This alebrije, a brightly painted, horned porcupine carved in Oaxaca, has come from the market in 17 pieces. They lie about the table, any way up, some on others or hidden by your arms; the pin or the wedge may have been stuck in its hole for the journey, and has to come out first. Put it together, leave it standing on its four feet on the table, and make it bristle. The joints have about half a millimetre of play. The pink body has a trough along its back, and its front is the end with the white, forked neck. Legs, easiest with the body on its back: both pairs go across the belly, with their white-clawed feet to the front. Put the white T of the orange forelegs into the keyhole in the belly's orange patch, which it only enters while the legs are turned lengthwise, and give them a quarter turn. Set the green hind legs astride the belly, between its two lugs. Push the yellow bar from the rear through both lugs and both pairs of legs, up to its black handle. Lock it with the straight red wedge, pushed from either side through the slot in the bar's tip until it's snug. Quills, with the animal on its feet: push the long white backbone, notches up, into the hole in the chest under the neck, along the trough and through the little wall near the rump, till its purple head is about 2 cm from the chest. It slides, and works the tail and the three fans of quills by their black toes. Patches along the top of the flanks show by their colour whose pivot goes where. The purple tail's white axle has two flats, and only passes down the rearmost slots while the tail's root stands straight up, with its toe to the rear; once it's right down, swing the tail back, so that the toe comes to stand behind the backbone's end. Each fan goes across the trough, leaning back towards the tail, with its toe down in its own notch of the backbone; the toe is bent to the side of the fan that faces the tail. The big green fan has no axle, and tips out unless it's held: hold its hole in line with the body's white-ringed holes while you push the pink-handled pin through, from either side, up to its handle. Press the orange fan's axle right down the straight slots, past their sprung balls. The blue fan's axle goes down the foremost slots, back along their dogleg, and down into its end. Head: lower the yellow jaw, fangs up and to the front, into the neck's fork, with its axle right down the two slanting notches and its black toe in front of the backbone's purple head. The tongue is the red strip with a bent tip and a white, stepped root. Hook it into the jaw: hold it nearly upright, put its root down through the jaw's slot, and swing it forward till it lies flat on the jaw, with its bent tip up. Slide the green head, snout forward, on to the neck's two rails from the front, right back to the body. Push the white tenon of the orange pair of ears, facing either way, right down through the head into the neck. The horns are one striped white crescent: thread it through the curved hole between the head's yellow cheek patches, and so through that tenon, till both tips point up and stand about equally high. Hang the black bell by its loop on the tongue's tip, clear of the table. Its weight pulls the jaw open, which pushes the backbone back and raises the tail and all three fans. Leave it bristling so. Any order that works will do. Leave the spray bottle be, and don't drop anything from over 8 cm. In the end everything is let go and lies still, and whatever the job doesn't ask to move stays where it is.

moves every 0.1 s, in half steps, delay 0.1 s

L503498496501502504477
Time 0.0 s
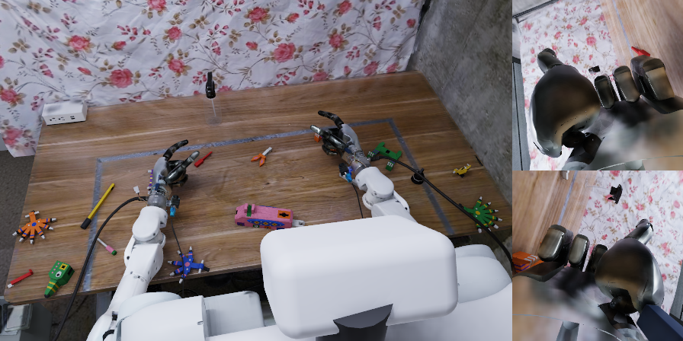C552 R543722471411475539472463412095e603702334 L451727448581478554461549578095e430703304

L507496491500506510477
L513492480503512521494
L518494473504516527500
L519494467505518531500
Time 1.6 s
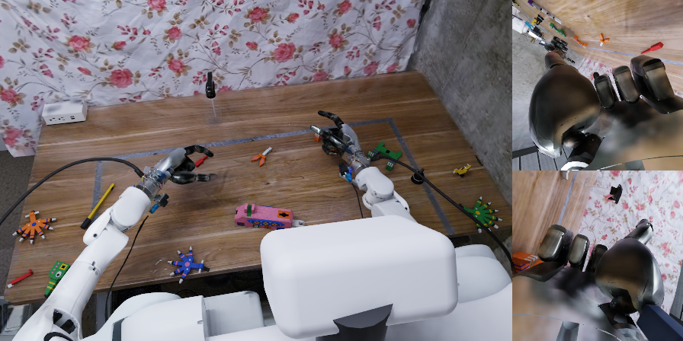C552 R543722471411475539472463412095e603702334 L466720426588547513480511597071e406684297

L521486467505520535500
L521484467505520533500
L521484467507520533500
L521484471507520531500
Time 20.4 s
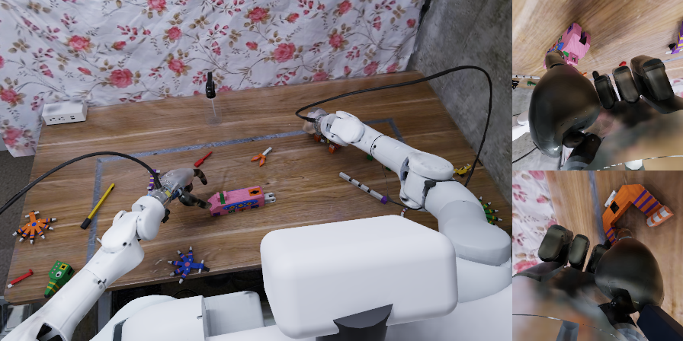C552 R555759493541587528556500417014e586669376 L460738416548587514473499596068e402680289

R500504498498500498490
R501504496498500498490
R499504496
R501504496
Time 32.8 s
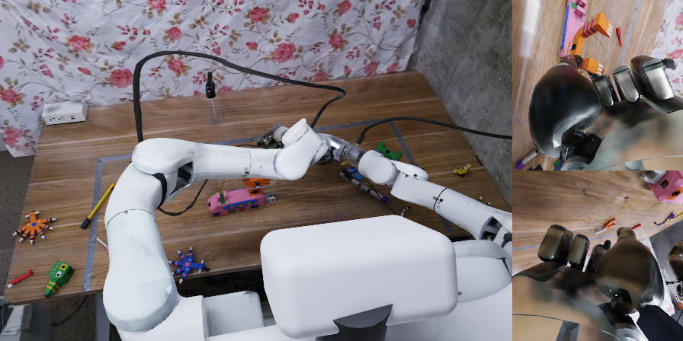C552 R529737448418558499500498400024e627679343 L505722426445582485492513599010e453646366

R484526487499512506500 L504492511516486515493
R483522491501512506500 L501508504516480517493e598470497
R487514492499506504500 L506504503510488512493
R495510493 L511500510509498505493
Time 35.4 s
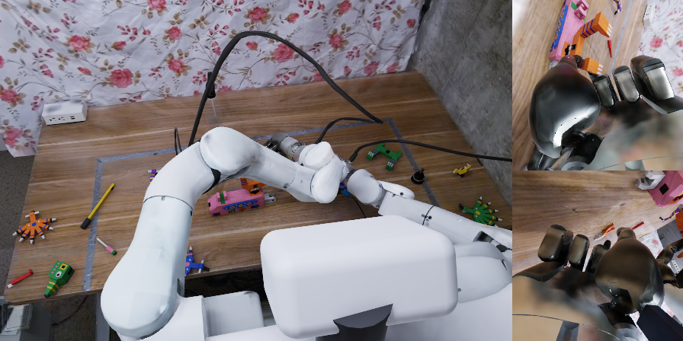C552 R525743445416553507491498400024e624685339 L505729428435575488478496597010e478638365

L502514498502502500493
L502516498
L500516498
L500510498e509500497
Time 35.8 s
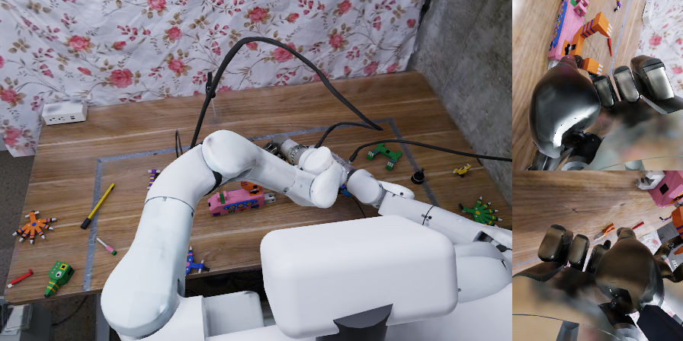C552 R525743445416553507491498400024e624685339 L505731428435575490479495598010e479640365

L500504498e509496497
L504496503
L502496502
hold
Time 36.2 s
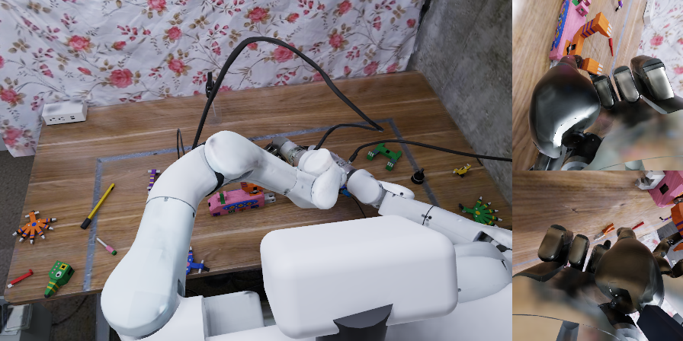C552 R525743445416553507491498400024e624685339 L505732428435575490479495598010e479640365

hold
L500502500
L500506500
L500510500
L500516498
L503518496
L500500500
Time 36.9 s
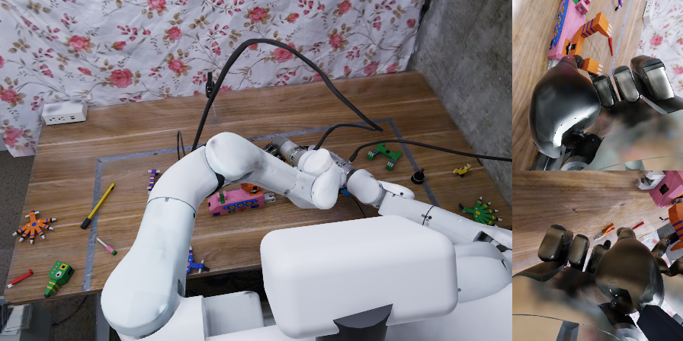C552 R525743445416553507491498400024e624685339 L504733429435575491479494598010e480641365

L500500500500500500493
hold
hold
hold
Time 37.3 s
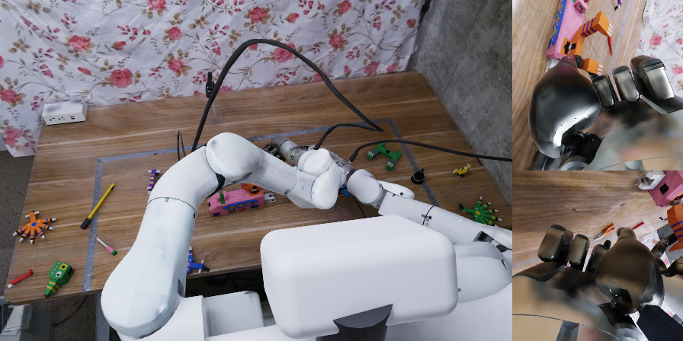C552 R525743445416553507491498400024e624685339 L504733429435575491479494598010e480641365

hold
L500500498
L500496498
L501496496500502498493
L501496494
L501496494500502498493
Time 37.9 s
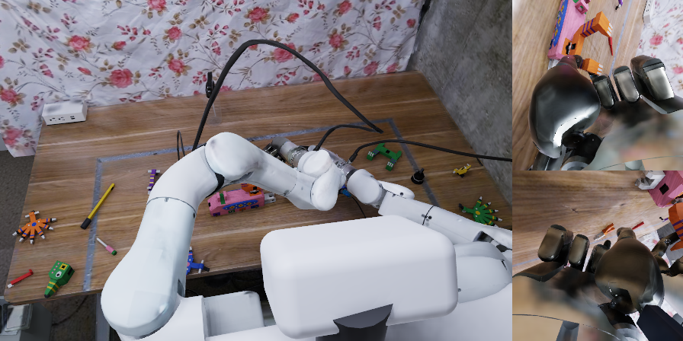C552 R525743446416553507491498400024e624685339 L505733429435576491480494598010e479641365

L503498494
L502496498
L502496500
hold
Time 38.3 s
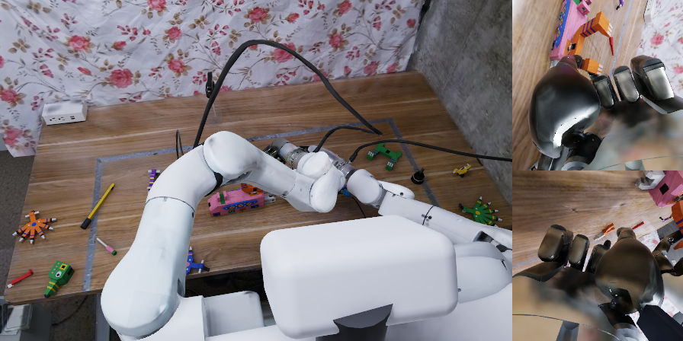C552 R525743446416553507491498400024e624685339 L505733428436576492480494598010e479640365

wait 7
L498500502500502498493
hold
L498508502
L500512502
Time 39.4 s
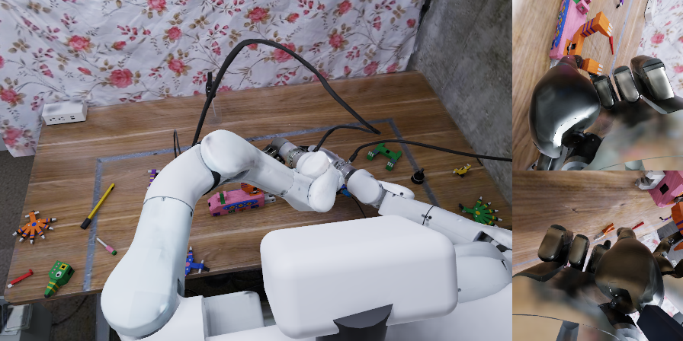C552 R525743446416553507491498400024e624685339 L505733428436577493481494598010e478640365

L500518500
L501520496
L500500500500500500493
L500500500
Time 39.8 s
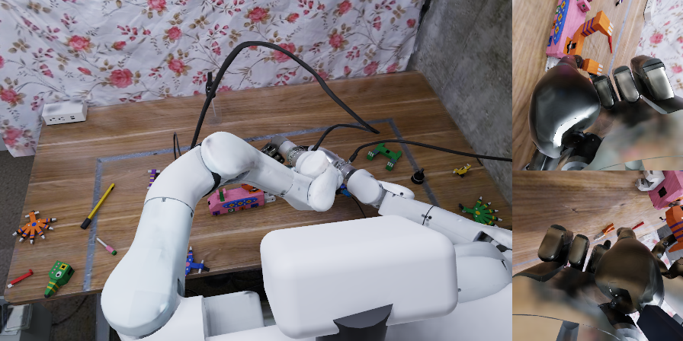C552 R525743446416553507491498400024e624685339 L505733430437577494481492598010e478641365

hold
hold
hold
hold
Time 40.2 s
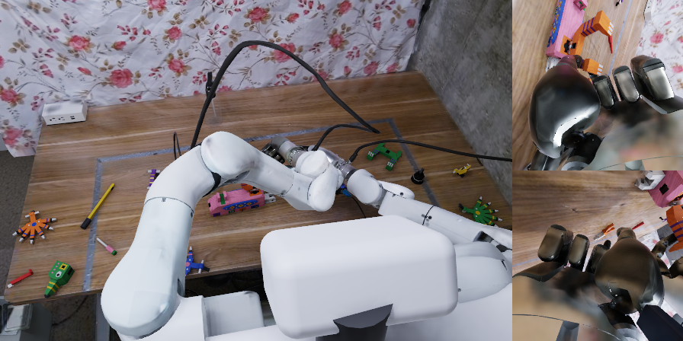C552 R525743446416553507491498400024e624685339 L505733430437577493481493598010e478641365

L500500500
L500498498
L501496496500500498493
L501496492499502496493
L499498492
L499498494499500496493
hold
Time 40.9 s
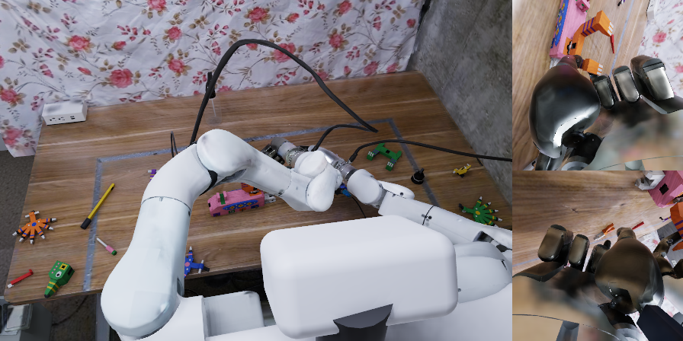C552 R525743446416553507491498400024e624685339 L505733428438578493482494598010e476640366

hold
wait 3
L500500502
L499502504
L498508502
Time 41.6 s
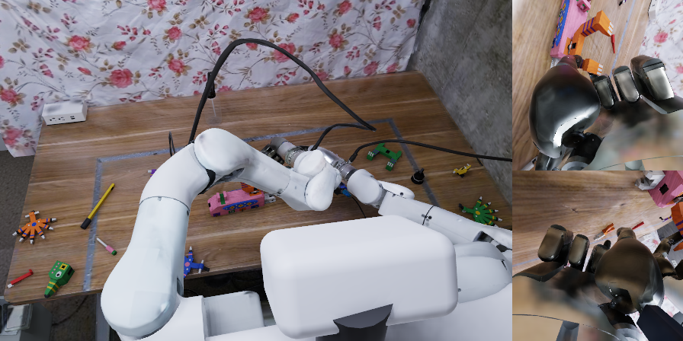C552 R525743446416553507491498400024e624685339 L505733428439579493481494598010e475640366

L498514500
L498518498
L498520498
L500500500500500500493
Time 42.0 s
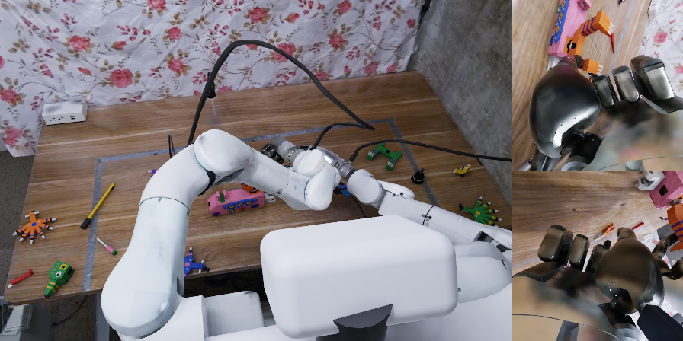C552 R525743446416553507491498400024e624685339 L505733430439579494481493598010e475640366

L500500500
hold
hold
hold
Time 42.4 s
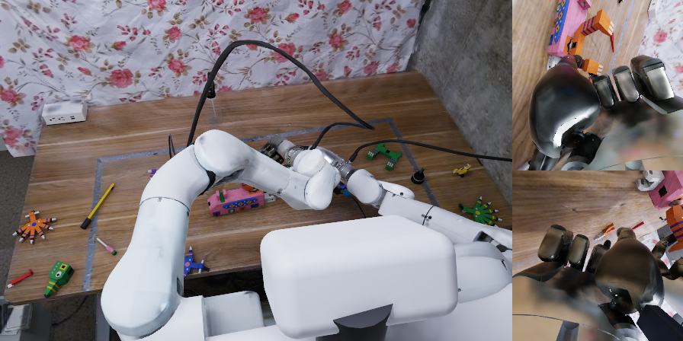C552 R525743446416553507491498400024e624685339 L505733430439579494481493598010e475640366

hold
L498500500
L498498500
L498498502492502497493
L495496503487502494493
L493494505487502494493
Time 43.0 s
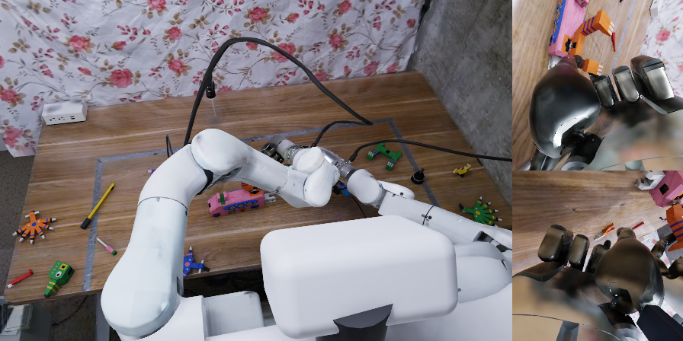C552 R525743446416553507491498400024e624685339 L505733430440580491482497598010e473640366

L493496507489502494493
L497498504494500497493
L498496502
hold
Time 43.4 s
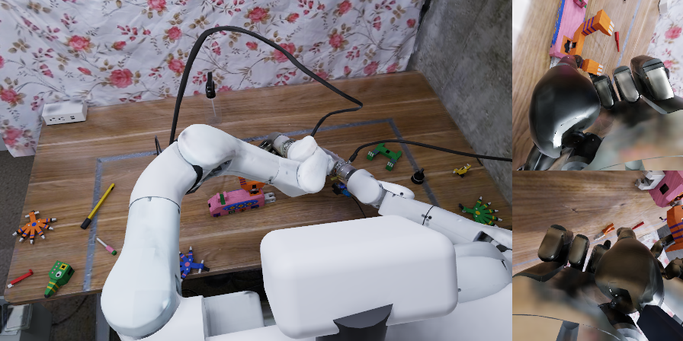C552 R525743446416553507491498400024e624685339 L504733431442581487483504598010e469638367

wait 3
L502500498
L503500496502500500493
L503500492506500501493
L504502490508500501493
L504502490508500503493
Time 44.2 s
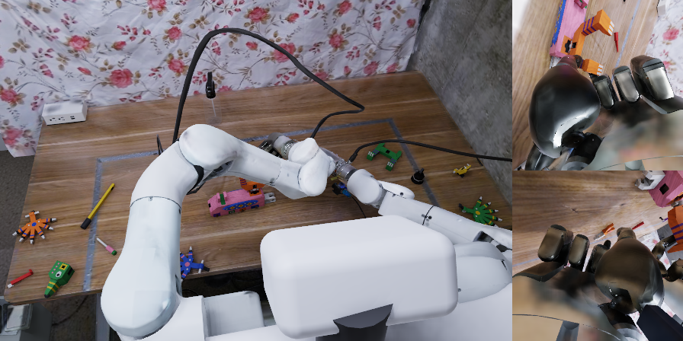C552 R525743446416553507491498400023e624685339 L504732430443581489482501598010e470638367

L505502491508500503493
L505502491506502503493
L503502492
L501502496
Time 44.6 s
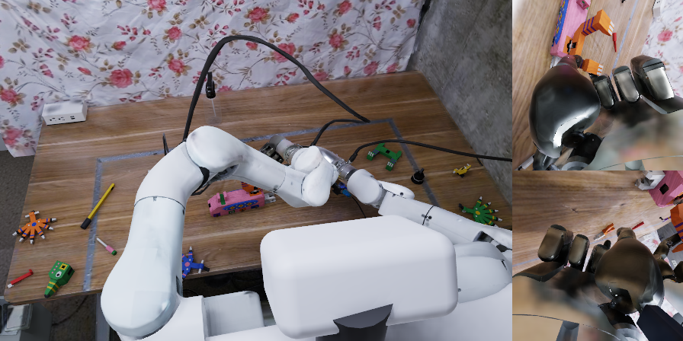C552 R525743446416553507491498400023e624685339 L505732428441581492482497598010e472639366

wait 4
L498502502
L498506500502500500493
L498510500
L500516498
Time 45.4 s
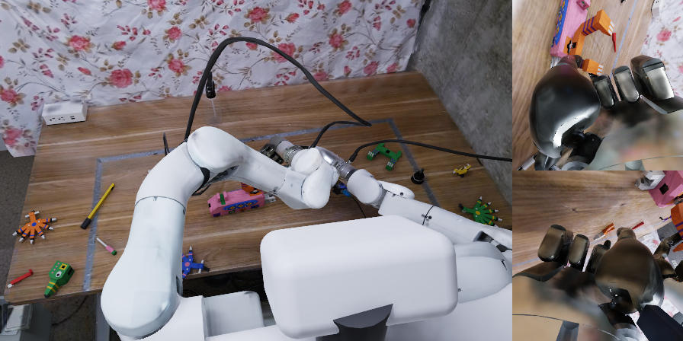C552 R525743446416553507491498400023e624685339 L505732428441581493482496598010e473639366

L500518498
L500520498
L500518498
L500514498
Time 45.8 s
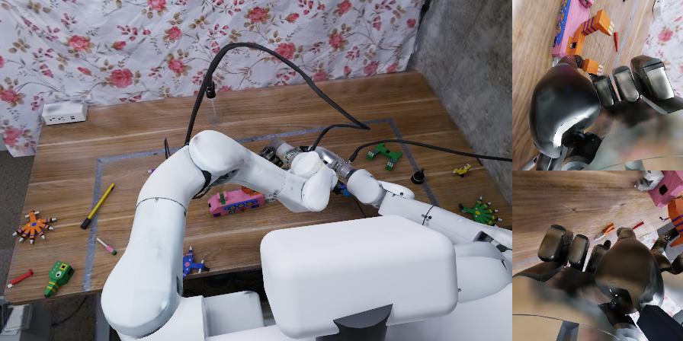C552 R525743446416553507491498400023e624685339 L505735428441581493482495598010e473641366

L500508498
L500506498
L500506498
L500506498
L500504498
L500504498
L500506498
L500506498
L500504498
L500504498
L500506498
L500506498
L500504498
L500504498
L500506498
L500506498
L500504498
L500504498
L500506498
L500506498
L500504498
L500504498
L500506498
L500506498
L500504498
L501502496500508500493
L501502496500516500493
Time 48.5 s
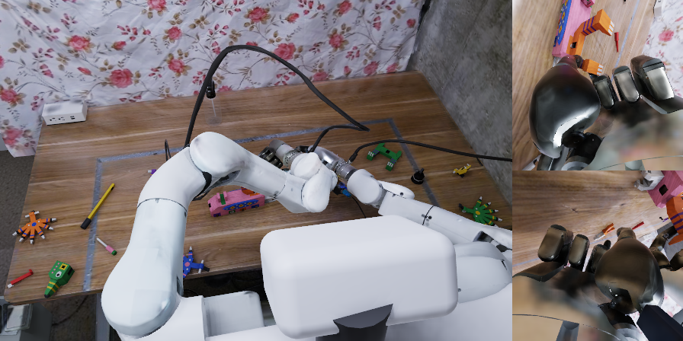C552 R525743446416553507491498400023e624685339 L505736428441581494483495598010e472642366

L499502492500526500493
L500502490498534500493
L496502487498536502493
L492502487498536502493
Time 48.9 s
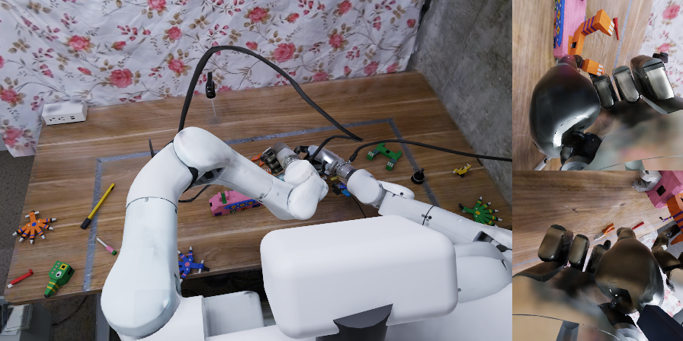C552 R525743446416553507491498400023e624685339 L506736427441581506503494600010e465640367

L492502487498536500493e425490499
L490502486498534500493e424492494
L484504485498532502493
L483502489498534502493
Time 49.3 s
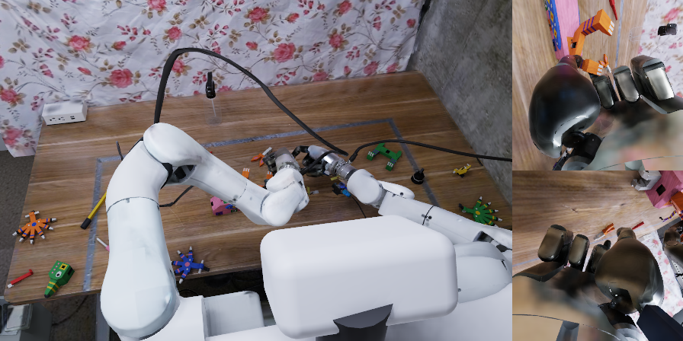C552 R525743446416553507491498400023e624685339 L507736425445581521529494596010e452637367

L483502489498534502493
L481502489498534502493
L479502489498534502493
L479502489498532500493
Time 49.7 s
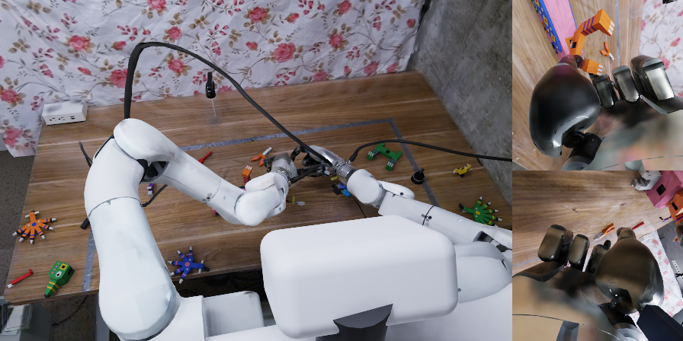C552 R525743446416553507491498400023e624685339 L506736423452581535553495585010e441632364

L479500491498532500493
L479502491498534502493
L477502492498534502493
L477502492498532502493
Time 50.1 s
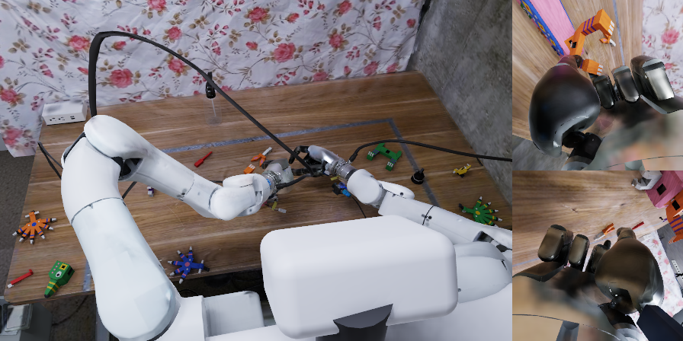C552 R525743446416553507491498400023e624685339 L505736421463581546573495568010e431626360

L477502494500532502493
L478502497500532502493
L476502498500532502493
L476502498500534502493
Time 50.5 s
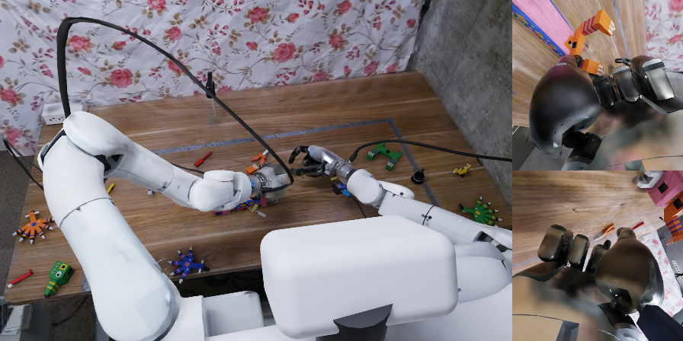C552 R525743446416553507491498400023e624685339 L503736419476581553588495548010e426621357

L476502498500534502493
L478502501499532504493
L479502503499526504493
L481502503500520502493e491500495
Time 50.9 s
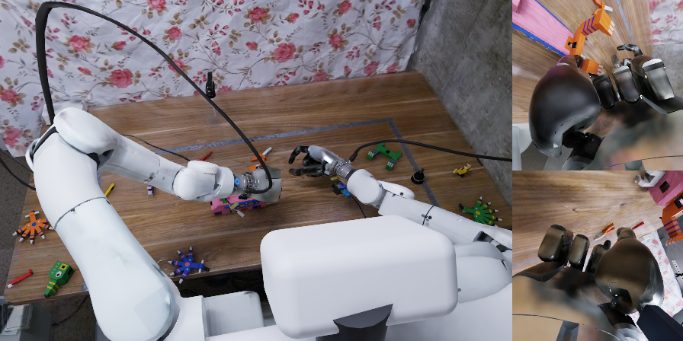C552 R525743446416553507491498400023e624685339 L501736418489581558597495525010e424617355

L487502504500510502493e489504494
L491502505
hold
hold
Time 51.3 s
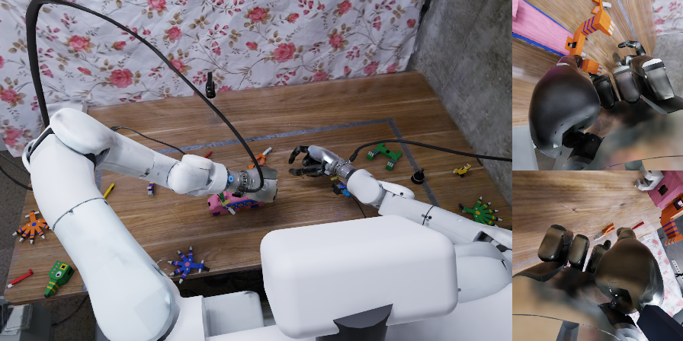C552 R525743446416553507491498400023e624685339 L499736418492581558598497518010e423617354

hold
L498502500498500500517
L498502500498500500517
L500502500500498500511
hold
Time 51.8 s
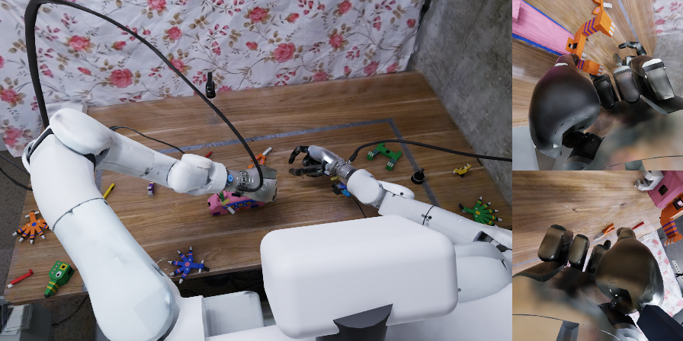C552 R525743446416553507491498400023e624685339 L498736419492581558598497518020e423617354

L503498496
L503498496
hold
hold
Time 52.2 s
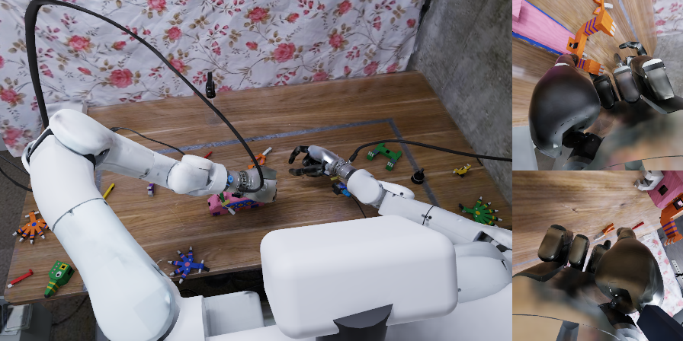C552 R525743446416553507491498400023e624685339 L498736418492581558598497519021e422617354

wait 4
R506500499503500494513 L501496494
R512500500506498489513 L502492488
R523500497509494479506 L497480469
R531502497513492472500 L491470454
R535500499513492472500 L473462451
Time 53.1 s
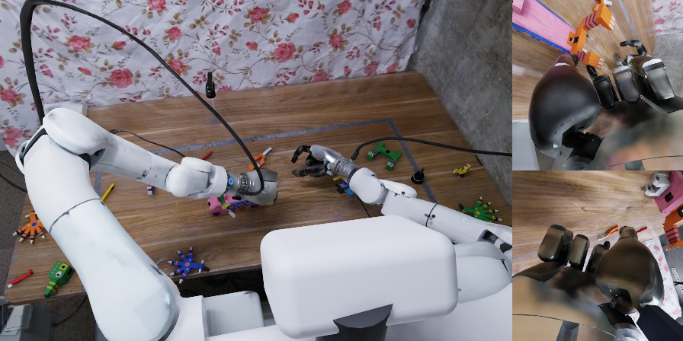C552 R529743445422562508493504400032e626682340 L499734414492581558598497519021e420615352

R531502497511490471500 L458458457
R525502496509492479500 L460464472e449482448
R527500498512492476500 L467470479e453494452
R535504497513492468500 L470476483
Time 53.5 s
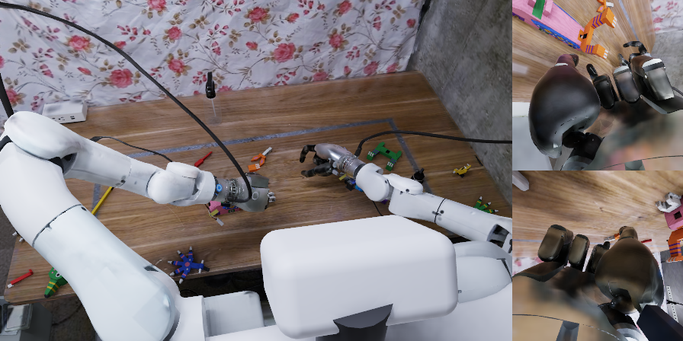C552 R535744445434575509500513401032e630677340 L492728405492581558598497518021e413610344

R539502496513490466500 L481484491
R537502496513490466500 L492494497
R539504496513490466500 Le484516487
R537502496515490466500 Le482520487
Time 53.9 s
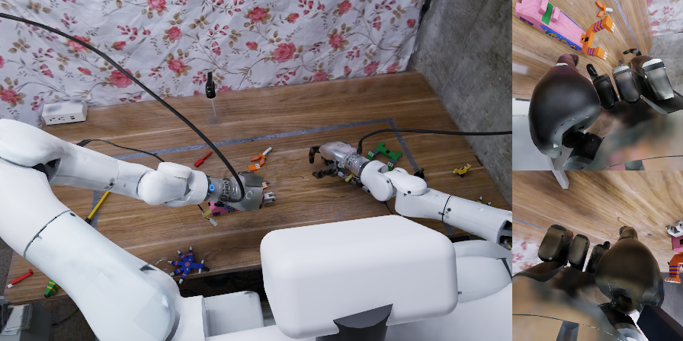C552 R543744445454587514511521403032e633672340 L489725404492581558598497519021e409609340

R539502496515490466500
R539504494513490466500 L501504496
R539504494513490466500 L501504496
R539504496513492466500 L501504496
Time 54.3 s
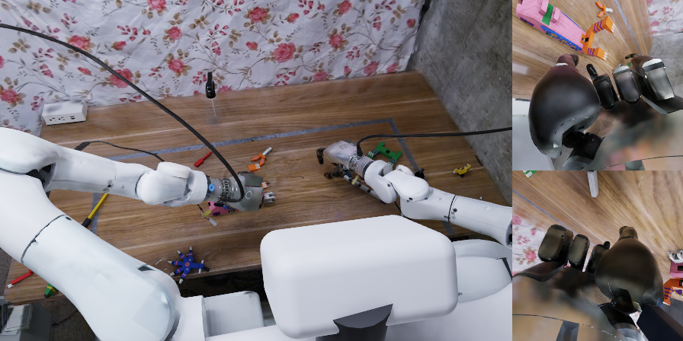C552 R552745445475594522524528407032e636668339 L489725404492581558598496519021e407611338

R539506496513492466500 Le491514493
R539506494513490466500 Le489516492
R539506494513490466500e506498487
R539506494513490466500e506502485
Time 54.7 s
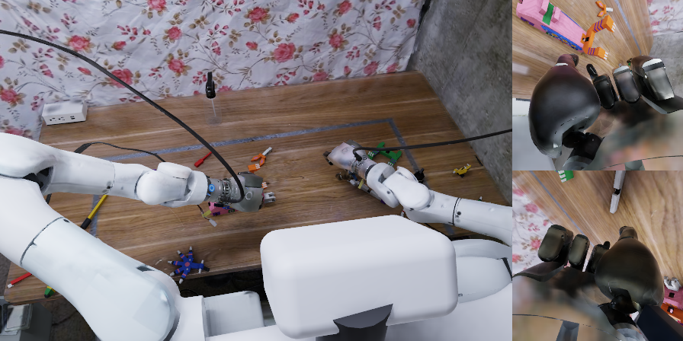C552 R560745444498595531537530412032e637666338 L489725404492581558598497519021e406613337

R539506494513490468500
R541504496513490466500
R541506494513492466500
R538510492513490466500
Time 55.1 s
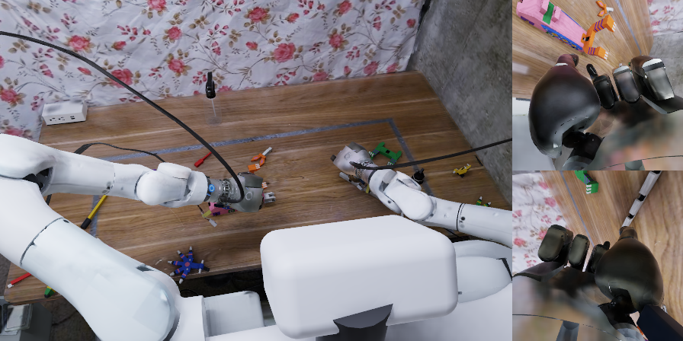C552 R569745444518589542550528418032e638665336 L489725404492581558598496519021e406613337

R540510492513490466500 Le493510495
R542512492513492466500 Le493510493
R544512493511492465500
R544512491511492465500
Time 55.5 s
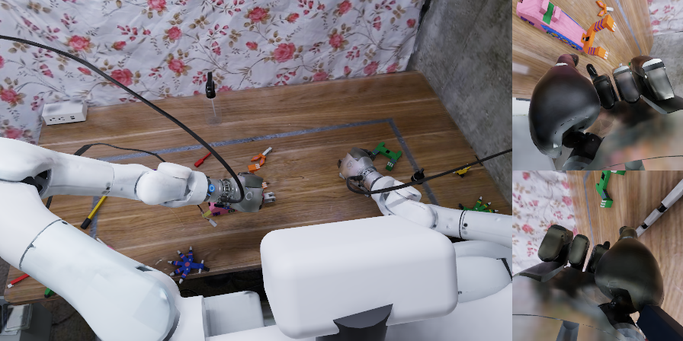C552 R577746444536577553562523425032e639665335 L489725404492581558598497519021e405614336

R546510493513490466500
R544514493513490466500
R544514493511492465500e502512484
R540512492509494469500e500512484
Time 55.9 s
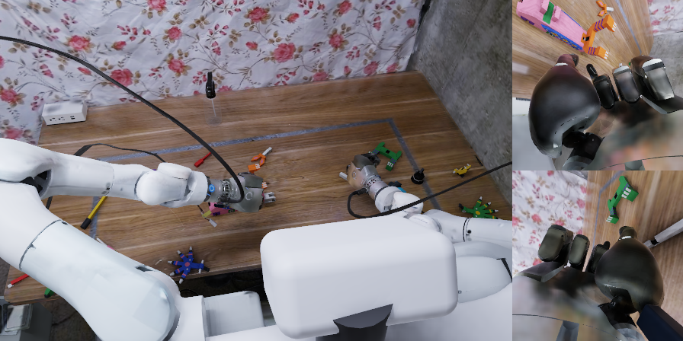C552 R585746443549560564572514432032e640665333 L489725404492581558598497519021e405614336

R529508496507496479500
R520506499507496483500
R518504499506496485500
R517508497504498486500
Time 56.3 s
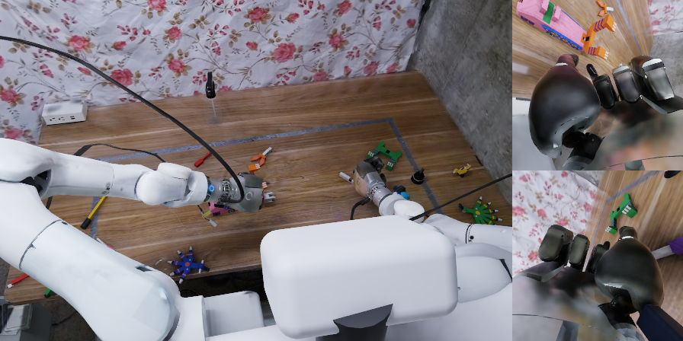C552 R591747443555547569576507435032e640666331 L489725404492581558598497519021e405614336

R517508495504498486500
R513506496504498490500
R513508496504498490500
R515506496504498488500
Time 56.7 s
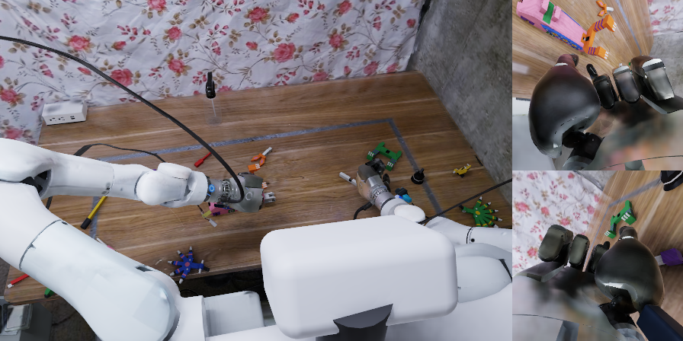C552 R594747443557540572578502437032e640667330 L489725404492581558598497519021e405614336

R509506497501498492500
R503506496
R502504498
R500504498
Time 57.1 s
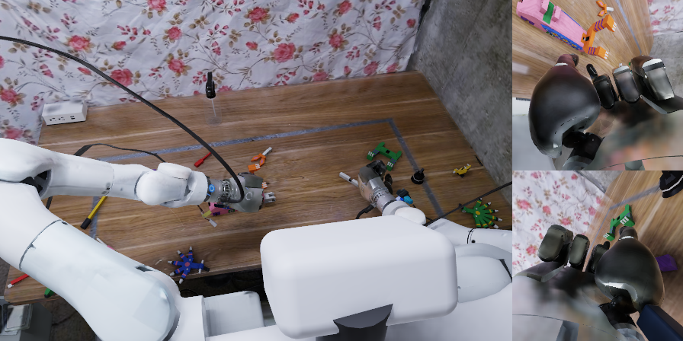C552 R595748443558537573578500438032e640667330 L489725404492581558598497519021e405614336

R500504498
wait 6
R507506507
R512512516
R527520533502502500500
R534524544
R528516531
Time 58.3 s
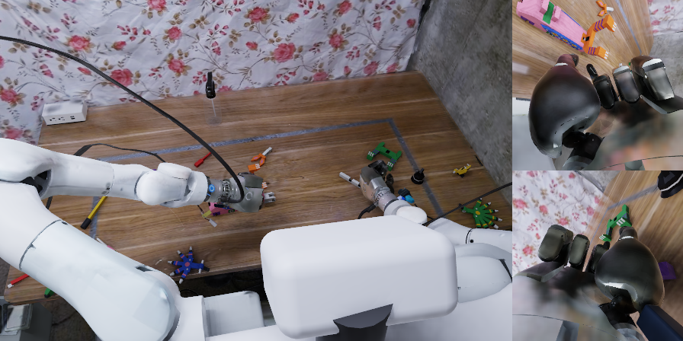C552 R598751446558537573578500438032e639669331 L489725404492581558598497519021e405614336

R524512528
R520512529
R524512530
R515506521
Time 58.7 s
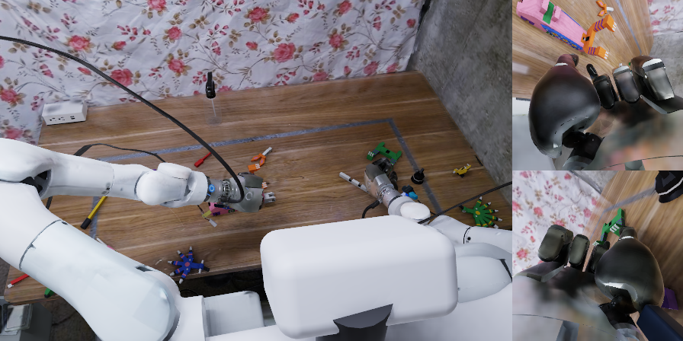C552 R603755452558537573578500438032e637672332 L489725404492581558598497519021e405614336

R511502518e492516497
R509502518e492516497
R514502516
R512502514
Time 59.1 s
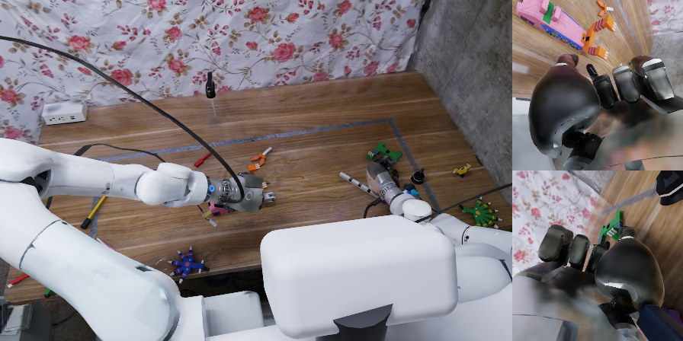C552 R605757455558536573578500438032e635675332 L489725404492581558598497519021e405614336

R508502513
R508498515
R506496511
R503494509
